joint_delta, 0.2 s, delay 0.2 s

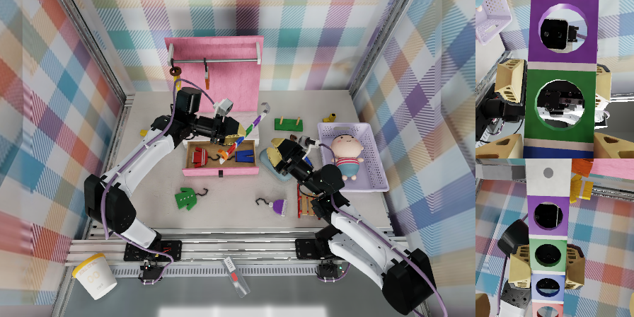R joints 30 46 21 37 -20 86, 243 -105 316, 64 74 20, 24 6 -97, 78. L joints -28 90 82 -25 69 -49, 269 -12 337, -17 -97 -19, -19 -16 97, 37. Camera -161 1 954, 50 0 -87, -1 -100 -1

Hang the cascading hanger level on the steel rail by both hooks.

R523540536549531510499 L498476499533507481463
